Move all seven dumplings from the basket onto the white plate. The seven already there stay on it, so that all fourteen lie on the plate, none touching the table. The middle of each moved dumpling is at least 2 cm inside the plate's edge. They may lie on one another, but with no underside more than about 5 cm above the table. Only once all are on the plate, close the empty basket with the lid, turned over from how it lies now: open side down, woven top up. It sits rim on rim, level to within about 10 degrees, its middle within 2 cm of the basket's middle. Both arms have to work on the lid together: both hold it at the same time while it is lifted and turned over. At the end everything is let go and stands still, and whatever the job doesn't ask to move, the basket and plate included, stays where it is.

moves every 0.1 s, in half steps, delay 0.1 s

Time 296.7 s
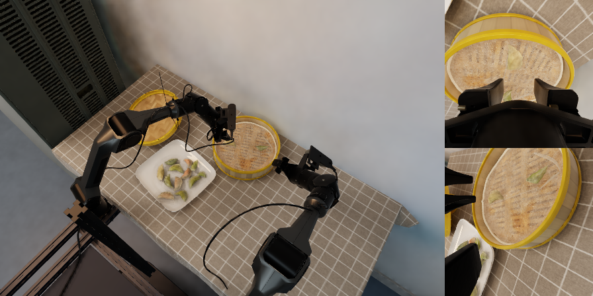C559 R546724370465568565578559480074 L503741415549587506501492600044

L502494492
L502494492
L502494492
L500496493
L499496496
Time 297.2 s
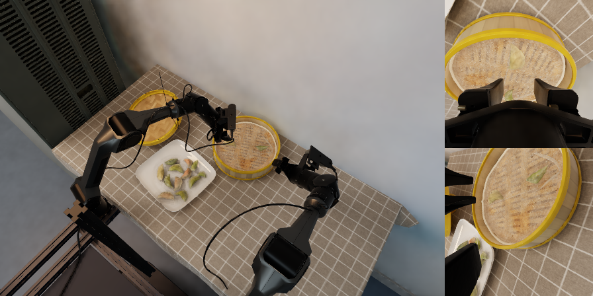C559 R546724370465568565578559480074 L503741414549587505501494600044

L501496497
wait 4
L503526501499500503500
L507550503498500504500
L507548503
L505556504496500505500
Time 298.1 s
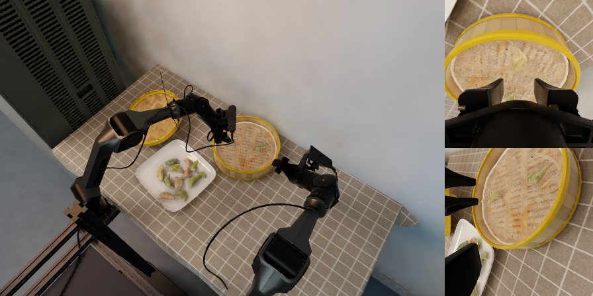C559 R546724370465568565578559480074 L504745414548588503502496600044

L505552504496500505500
L506550506
L506542506498500504500
L506534506
L506528506
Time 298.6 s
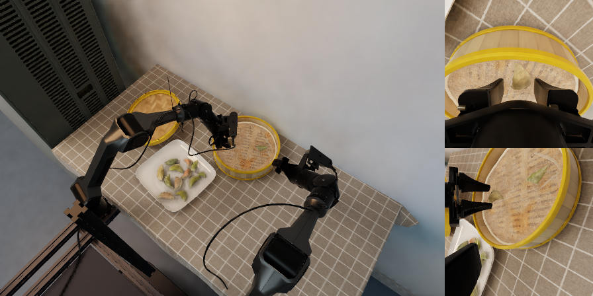C559 R546724370465568565578559480074 L503753414545589500503499600044

L506526506501500502500
L506524506
L505526504499498503500
L505526504
L505520504
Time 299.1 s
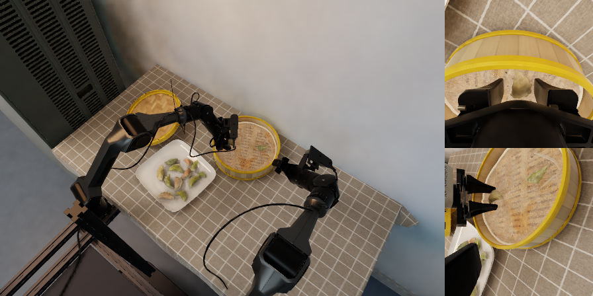C559 R546724370465568565578559480074 L504757414543590499503500600044

L503514505
L503514505501498502495
L502514506501498502495
L501514504501498502492
L499514503501500502492
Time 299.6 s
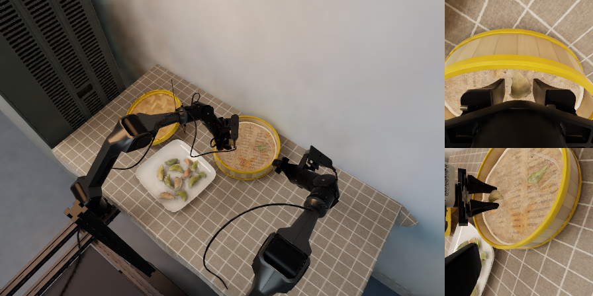C559 R546724370465568565578559480074 L504757414544590500503499600037

L499514503501500502492
L498512501499500503492
L497512502499500503492
L497512502499500503492
L496510501499500503492
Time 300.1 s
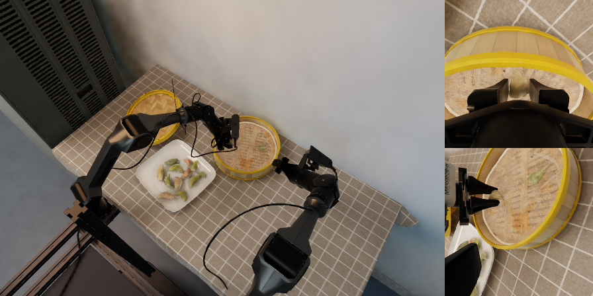C559 R546724370465568565578559480074 L505757414544590500502499600029

L496510501499500503495
L496510501498500501506
L496508501
L496508501
L496508498
L496508498
L496508498
L497508499
L497508499
L496508498
L501486497502500499500
L503466498504500495500
L504440495506502491500
L504416495511502488500
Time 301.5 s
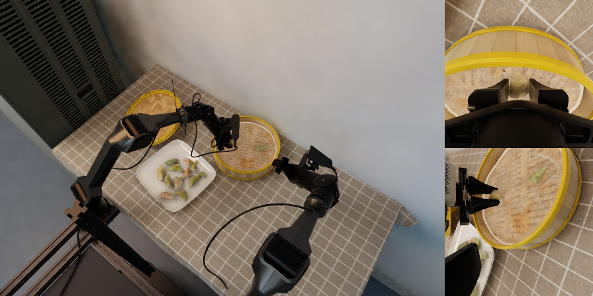C559 R546724370465568565578559480074 L505757414544590500502499600028

L479390480513506487500
L459370467515508483500
L441388463514508486500
L435414464511504488500
L431436469509500492500
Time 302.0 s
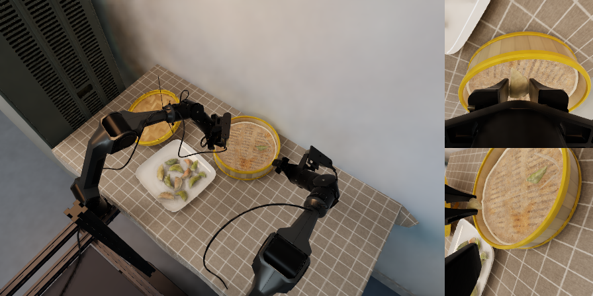C559 R546724370465568565578559480074 L494744407546589503508493599028

L429450473507498493500
L429454473507498493500
L429458473507498493500
L457458483506498491500
L458462485506498491500
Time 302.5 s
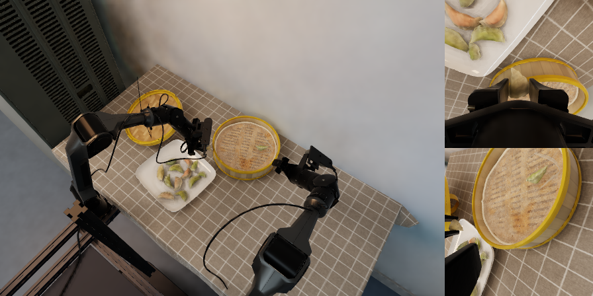C559 R546724370465568565578559480074 L479742401544590504509491599028

L449466481506498491500
L433470475506496494500
L456470484504498492500
L456472484506496491500
L447476483509496492500
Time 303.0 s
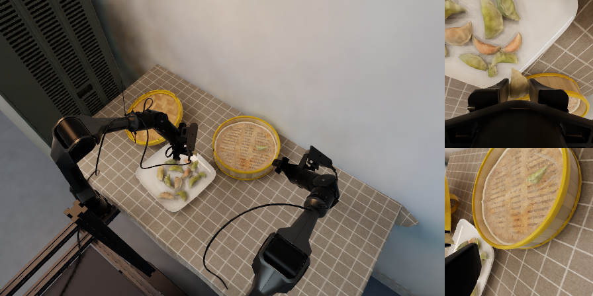C559 R546724370465568565578559480074 L466742396542591505509491599028

L434480477507494493500
L457478486507496493500
L457480486507494493500
L448484484509492492500
L433490480508492494500
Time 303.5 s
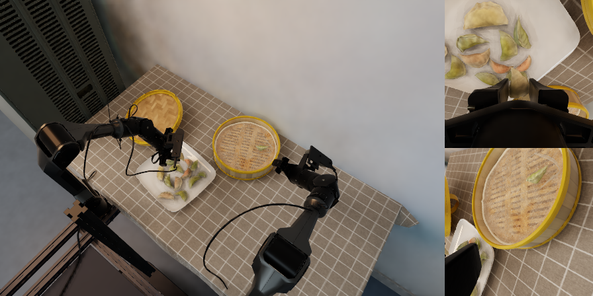C559 R546724370465568565578559480074 L453744391541591508507488599028

L458486487507494493500
L458492487507494493500
L451496487508490494500
L437504482508490497500
L459496489507492496500
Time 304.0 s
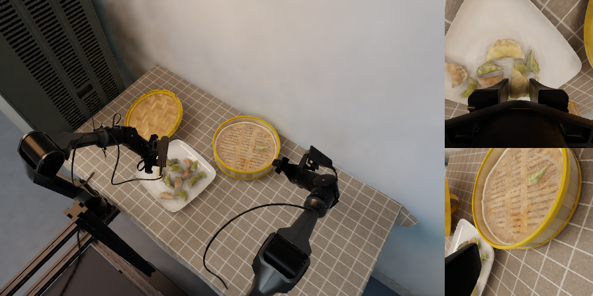C559 R546724370465568565578559480074 L439747386538592511503487599028

L463506491503492498500
L466514492500490500500
L463518491498488501500
L471514493498490501500
L484514498496492501500
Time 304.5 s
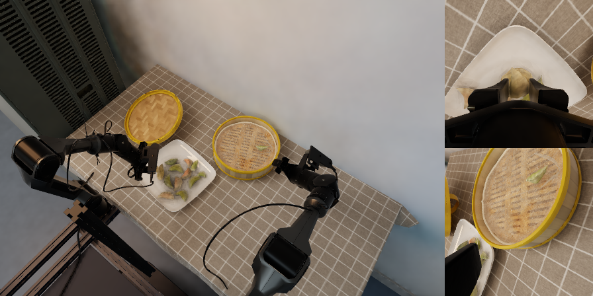C559 R546724370465568565578559480074 L430753382533594510500490599028

L494514502494494502500
L499514503492494503500
L502512503494496502500
L504508507496496501500
L507504510497496499500
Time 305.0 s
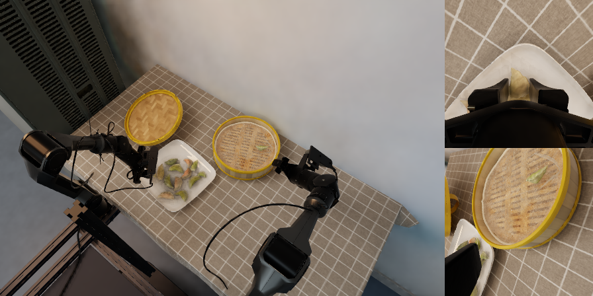C559 R546724370465568565578559480074 L428758381528596504499496600028

L508502512497494499500
L508500512499496498500
L509496513
L511492512502496496500
L512488514504496495500
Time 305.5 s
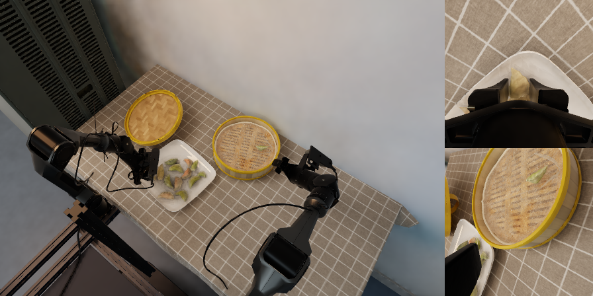C559 R546724370465568565578559480074 L427762380525597500498501600028

L512486514504496495514
L512486514504496495511
L512486511504496495505
L508488509504498495500
L506490506
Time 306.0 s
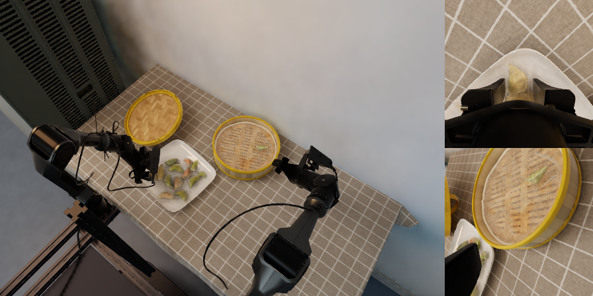C559 R546724370465568565578559480074 L428761382525597500497500600039

L505492504
L504494502
L501496502
L501498502
hold
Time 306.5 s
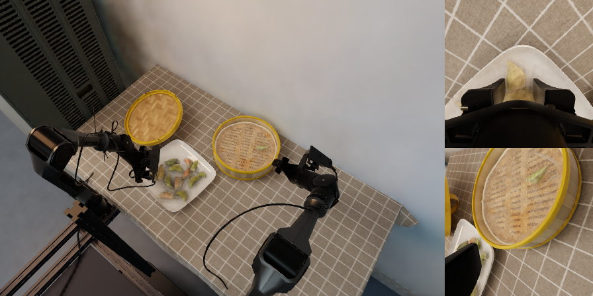C559 R546724370465568565578559480074 L428760382527596502496499600039

hold
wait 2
L500482500508500494500
L500462500517500489500
L519434504524502482500
L537420504526506478500
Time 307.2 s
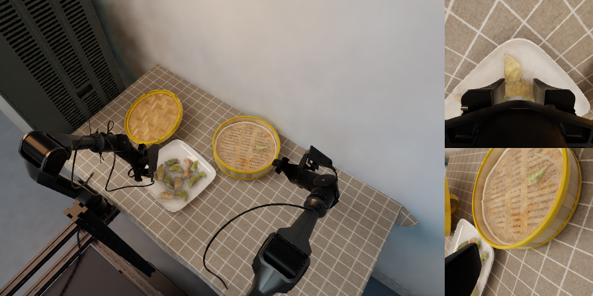C559 R546724370465568565578559480074 L430754384533594511496490599039

L557434505515508483500
L570452511508512490500
L577464511499512496500
L554482505497510499500
L554494505494508502500
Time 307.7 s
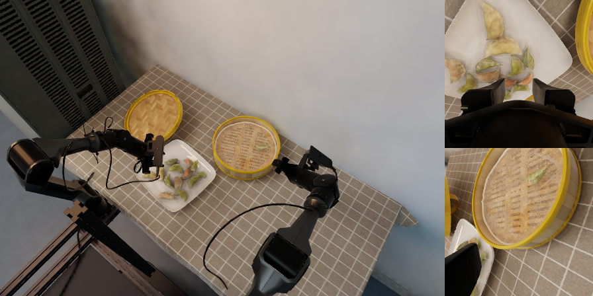C559 R546724370465568565578559480074 L444741388544588517500481598039

L561498505493508504500
L576496509492508503500
L557500505495506503500
L557502505495504503500
L563504508495504503500
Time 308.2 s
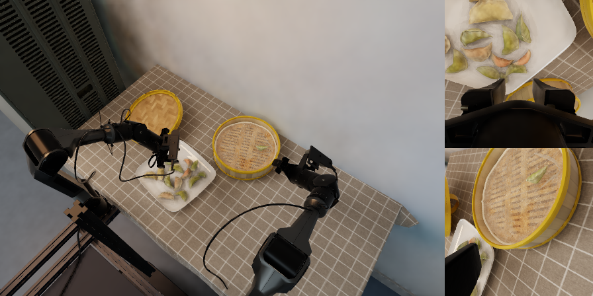C559 R546724370465568565578559480074 L457739390546588513504483598039

L576502512494504502500
L556506508495504503500
L557506505495502503500
L565508507495502503500
L577506511
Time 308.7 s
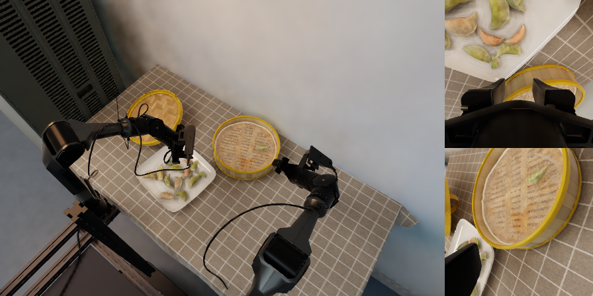C559 R546724370465568565578559480074 L472738393547588511505485599039

L555508506497502502500
L556510508497500502500
L564510510497500499500
L578508512
L558508507
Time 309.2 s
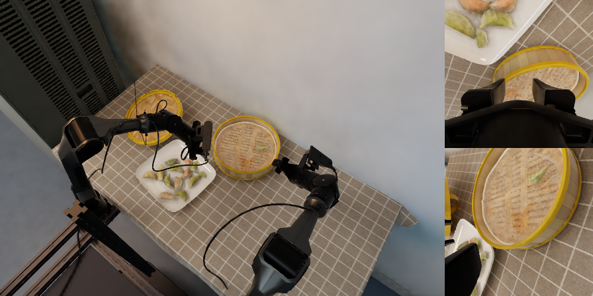C559 R546724370465568565578559480074 L487737397549586510505486599039

L558510507498498501500
L563512508497498499500
L577510511498496497500
L558512507
L558512507499498498500
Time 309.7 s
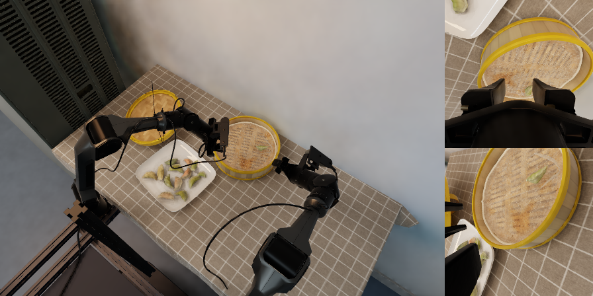C559 R546724370465568565578559480074 L500737400552585511502486599039

L566512511499498498500
L579510514499496496500
L558512507
L558514507501496497500
L566514509501496494500
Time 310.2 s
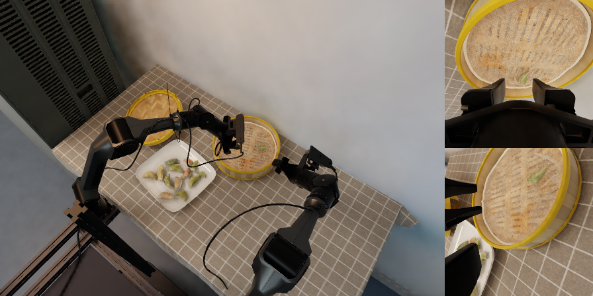C559 R546724370465568565578559480074 L514737403556582512499486599039

L576514512500494493500
L558514507499496496500
L548514506501496497500
L542514505501496497500
L539512505501496494500
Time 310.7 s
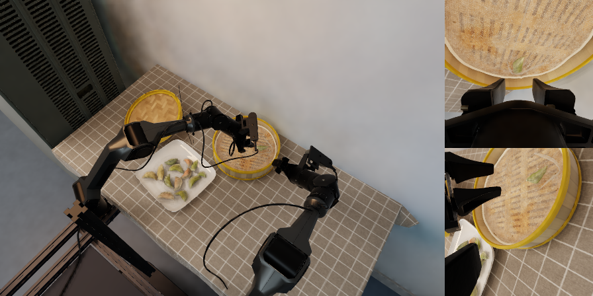C559 R546724370465568565578559480074 L527738406561578515494486599039

L536514503
L530514502501498497500
L524512500
L519512499502498499500
L517512500
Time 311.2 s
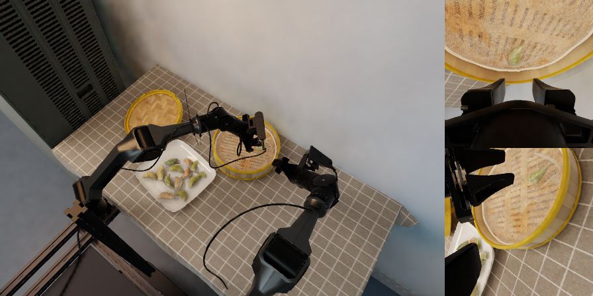C559 R546724370465568565578559480074 L533738407563576516492486599039

L519512499502498499500
L519512499
L512512497
L507510496
L502510496
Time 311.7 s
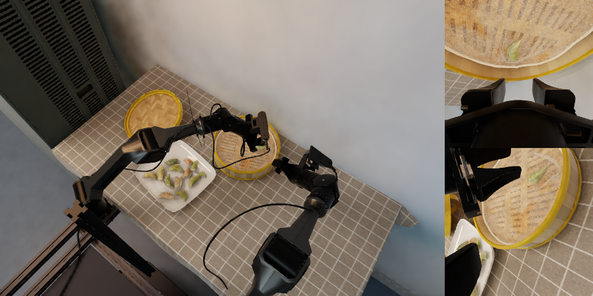C559 R546724370465568565578559480074 L536739408565574517491485598039

L501510494
L501512494
L501512494
L499510496
L499506498
